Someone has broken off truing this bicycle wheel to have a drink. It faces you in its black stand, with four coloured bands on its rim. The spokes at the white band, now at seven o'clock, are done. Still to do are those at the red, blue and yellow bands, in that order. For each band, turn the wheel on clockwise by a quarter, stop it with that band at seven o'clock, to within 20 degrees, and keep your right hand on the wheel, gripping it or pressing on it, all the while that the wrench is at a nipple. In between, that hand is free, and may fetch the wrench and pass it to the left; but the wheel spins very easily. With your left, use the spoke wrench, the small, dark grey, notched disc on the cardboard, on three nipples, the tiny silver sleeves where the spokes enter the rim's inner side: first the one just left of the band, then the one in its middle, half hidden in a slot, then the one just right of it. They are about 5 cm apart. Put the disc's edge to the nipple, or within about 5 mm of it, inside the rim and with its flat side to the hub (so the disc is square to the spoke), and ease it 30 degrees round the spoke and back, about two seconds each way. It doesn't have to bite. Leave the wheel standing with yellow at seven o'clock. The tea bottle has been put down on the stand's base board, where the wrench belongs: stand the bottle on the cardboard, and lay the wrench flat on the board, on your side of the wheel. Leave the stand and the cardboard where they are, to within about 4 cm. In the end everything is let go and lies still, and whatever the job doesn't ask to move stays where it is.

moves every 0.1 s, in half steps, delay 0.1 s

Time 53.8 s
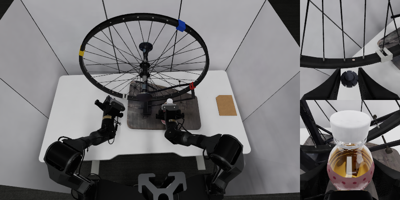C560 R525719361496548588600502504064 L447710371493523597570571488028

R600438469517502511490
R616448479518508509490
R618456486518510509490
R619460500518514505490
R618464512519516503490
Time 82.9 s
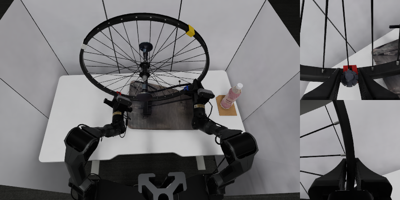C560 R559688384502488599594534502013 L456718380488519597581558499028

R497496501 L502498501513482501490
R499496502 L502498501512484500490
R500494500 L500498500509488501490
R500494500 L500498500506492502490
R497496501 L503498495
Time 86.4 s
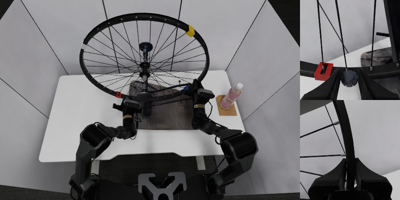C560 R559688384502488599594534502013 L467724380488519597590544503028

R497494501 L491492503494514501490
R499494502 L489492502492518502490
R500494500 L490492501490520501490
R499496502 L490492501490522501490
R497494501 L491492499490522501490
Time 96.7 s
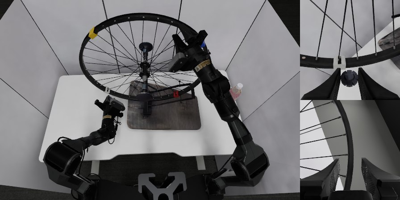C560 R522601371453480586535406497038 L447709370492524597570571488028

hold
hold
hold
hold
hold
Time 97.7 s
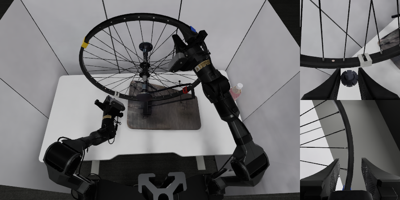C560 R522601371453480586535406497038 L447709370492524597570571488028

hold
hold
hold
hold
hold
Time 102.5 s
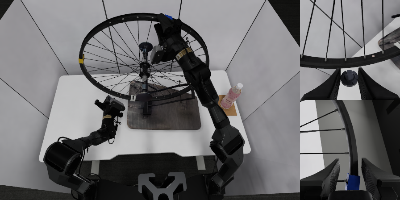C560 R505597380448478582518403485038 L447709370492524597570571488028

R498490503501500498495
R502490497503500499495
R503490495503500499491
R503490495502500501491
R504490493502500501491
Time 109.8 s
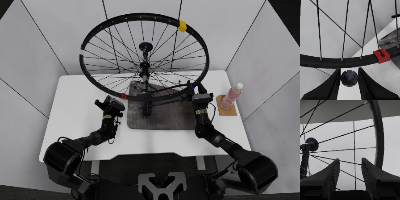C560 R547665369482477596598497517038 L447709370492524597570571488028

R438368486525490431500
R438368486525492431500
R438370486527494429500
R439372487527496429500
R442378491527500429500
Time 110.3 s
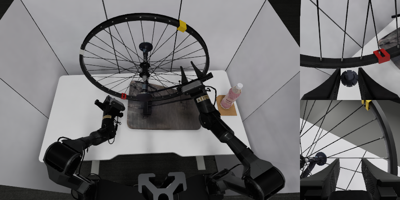C560 R534636367463472588584449519038 L447709370492524597570571488028

R444382495527502432500
R443394504525506431500
R443404511524508432500
R443416518525512435500
R444424524524516437500
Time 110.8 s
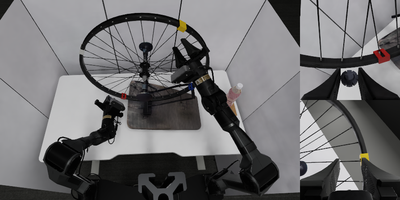C560 R523609367451473583551414502038 L447709370492524597570571488028

R455448521518514450500
R466470519512512463500
R482492513506506480500
R490502508501504491500
R497506505
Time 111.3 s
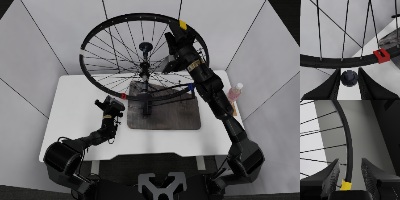C560 R515599370449476583523404487038 L447709370492524597570571488028

R498504503
R498504503
R498504503
R498504503
hold
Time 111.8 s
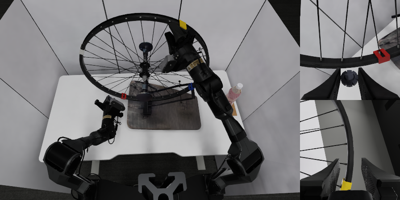C560 R515599371450477584522403487038 L447709370492524597570571488028

hold
hold
hold
R497498508
R494496517497500501500
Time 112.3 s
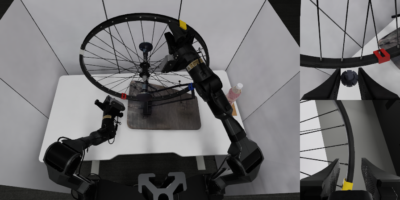C560 R515599371450477584523403488038 L447709370492524597570571488028

R487492532
R477490543
R477490543
R480494542
R487496532
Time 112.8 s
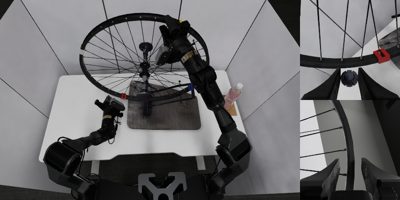C560 R509597378450478584523403489038 L447709370492524597570571488028

R493496522
R500498512498500499495
R504500505498500499495
R504502505498502499491
R505500503500502500491
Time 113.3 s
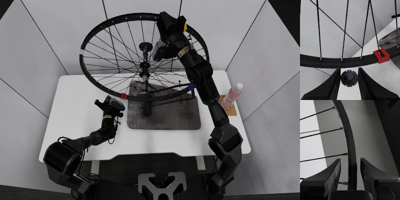C560 R508596381449479584523403490030 L447709370492524597570571488028

R505500503500500500491
R503500502500500500491
R503498502501502498491
R503498499500500500491
R502500501500500500492
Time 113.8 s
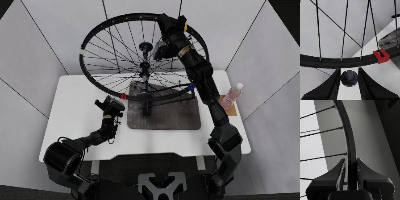C560 R508596381450479584523403490016 L447709370492524597570571488028

R502502501500500500493
R502502501500500500495
R502502501500500500495
R509504501499500502505
R515504503497500505500
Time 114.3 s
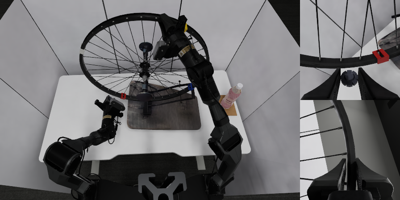C560 R509596381450479584523403490015 L447709370492524597570571488028

R534510503494500513500
R550516504491502521500
R573528504488502533500
R590538503487504542500
R604554505488506552500
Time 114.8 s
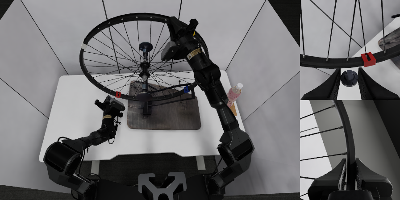C560 R519599381454477586536407495014 L447709370492524597570571488028

R610564506488506556500
R609576508489508557500
R606584509488508559500
R599596509488508559500
R593604510487506561500
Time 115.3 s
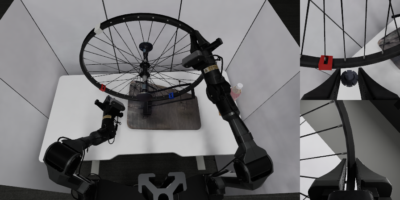C560 R543615381471469591571430499013 L447709370492524597570571488028

R583614511487504561500
R576620511486504562500
R563628512484502561500
R555634511482502562500
R542638513482500562500
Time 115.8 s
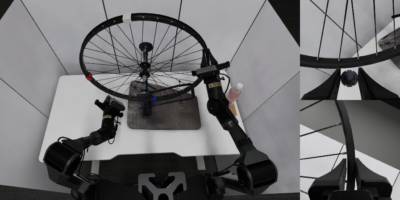C560 R557637382487469594592460500013 L447709370492524597570571488028

R530642512482498562500
R516646512482496562500
R506648513481496564500
R492640512483494560500
R485632512483494556500
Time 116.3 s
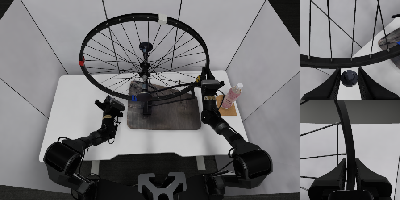C560 R563668383499479598600504502013 L447709370492524597570571488028

R479608510486492548500
R476588508488492540500
R478560508493494529500
R482540505497496519500
R488520504500498512500
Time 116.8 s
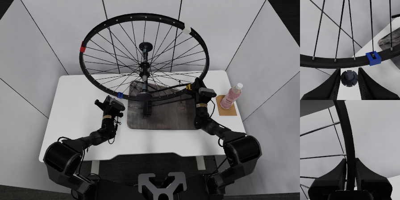C560 R560684384501487599596528503013 L447709370492524597570571488028

R492508505500498507500
R495502504
R495500504
R495500504
R495500504
R495500504
R495500504
R495500504
R495498504
R495498504
R495498504
R495498504
R495498504 L500502507504496500490
R495498504 L503504514507492500490
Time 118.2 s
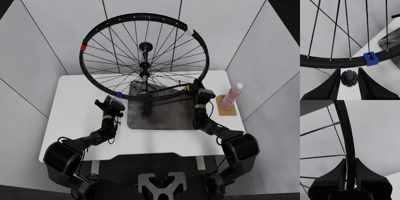C560 R559686384501487599595531503013 L447709371492524597570571489028

R495498504 L504506534518484497490
R495500504 L507508545524476496490
R495498504 L507508545525476495490
R495498504 L503506540522480495490
R495498504 L500502526514486497490
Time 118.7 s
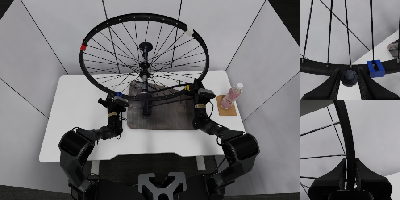C560 R559686384501487599595531503013 L448711378481513597570571505028

R495498504 L500500514508492498490
R495498504 L500500504501498498490
R495498504
R495498504 L501502498496506500490
R495498504 L501500498491508499490
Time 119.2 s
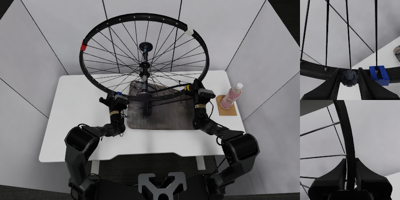C560 R559686384501487599595531503013 L448712381477509597571570510028

R496498502 L501500498487514501490
R496498502 L498502496484516502490
R496498502 L498504496482518503490
R496498502 L498502496481520504490
R496498502 L498502496481520504490
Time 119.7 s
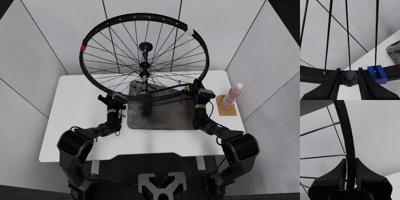C560 R559686384501487599595531503013 L448711381487518597572569497028

R495498504 L498502496481520504490
R496498502 L498504496481520504490
R496498502 L498504496481520504490
R496498502 L499502497479520503490
R496498502 L501498498480520501490
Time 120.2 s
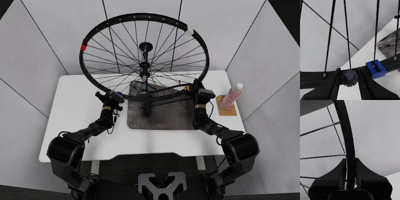C560 R559686384501487599595531503013 L447711381499531595569569478028

R496498502 L503496499482520503490
R496498502 L501498498482518503490
R496498502 L501498498483514501490
R496498502 L501496498486512500490
R496498502 L501496498488508500490
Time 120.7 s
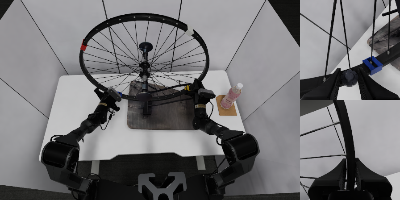C560 R559686384501487599595531503013 L447710381511544589564566460028

R496498502 L500498500493506500490
R496498502 L500498500498502499490
R496498502
R496498502 L500498500507494497490
R496498502 L500498500509490497490
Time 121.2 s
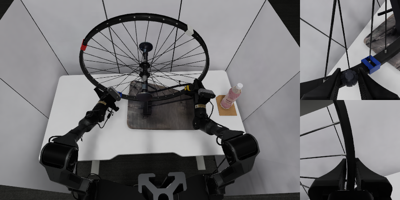C560 R559686384501487599595531503013 L447710381513546588563565457028

R496498502 L498500499514486497490
R496498502 L503506495516486498490
R496498502 L503512495517484499490
R496498502 L503514495517482499490
R495498504 L502514497517482499490
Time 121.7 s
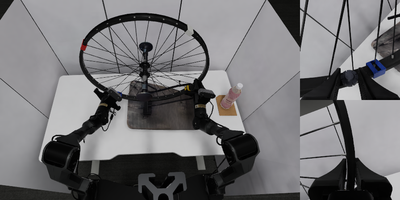C560 R559686384501487599595531503013 L447709381504534594568568472028

R496498502 L500512496516480501490
R496498502 L500512496516480501490
R496498502 L502512494516480501490
R496498502 L500512493516480501490
R496498502 L500512493516480501490
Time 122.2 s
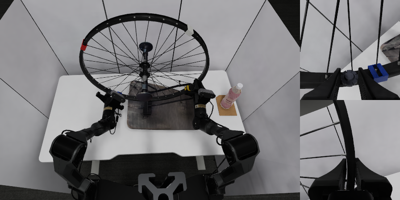C560 R559686384501487599595531503013 L448710382491522597571569491028

R496498502 L502512494516480501490
R496498502 L502512494517482499490
R496498502 L500510496514484500490
R496498502 L499502497516486498490
R496498502 L501500498511488498490
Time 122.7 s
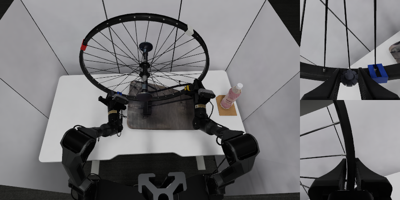C560 R559686384501487599595532503013 L448712381480512597571570506028

R496498502 L503498499508492498490
R496498502 L504500493506496499490
R496498502 L505500489
R496496502 L516508482502498494490
R496496502 L526518474501498491490
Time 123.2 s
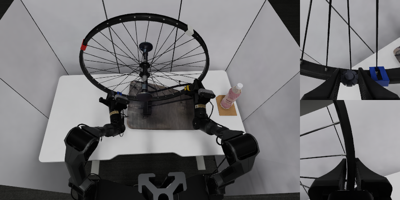C560 R559687384501487599595532503013 L448711381477509597571569511028

R496496502 L541534474500498481490
R496496502 L548546476501500477490
R496496502 L542542482501500477490
R496498502 L534530488500498481490
R496498502 L518514495502498489490
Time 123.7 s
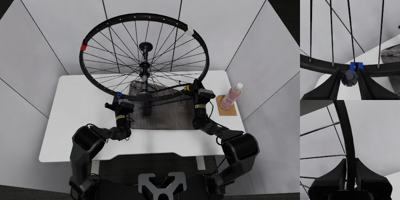C560 R559687384501487599595532503013 L456717377478512597580559511028

R496496502 L509504497503498495490
R496496502 L504502498
R496496502 L504500498
R496496502 L504502498
R496496502 L504502498
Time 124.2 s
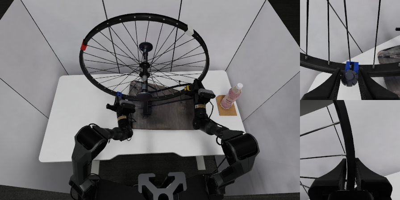C560 R559687384501487599595532503013 L457718377477512597582556512028

R496496502
R496496502
R496496502
R496496502
R496496502
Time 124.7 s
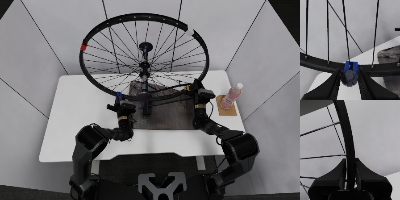C560 R559687384501487599595532503013 L458718377477511597582556513028

R496496502
R496496502
R496496502 L500500504
R496496502 L500498512
R496496502 L498498518
R496496502 L495502523
R496496502 L494506520
R496496502 L495508516
R496496502 L496506509495504504490
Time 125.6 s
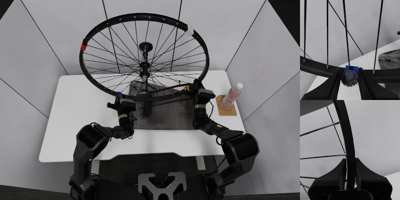C560 R559687384501487599595532503013 L458718379477510597582555514028

R496496502 L498506506493506503490
R496496502 L498506503491510503490
R496496502 L498502503491512503490
R496496502 L496500500488518504490
R496496502 L494502498485520505490
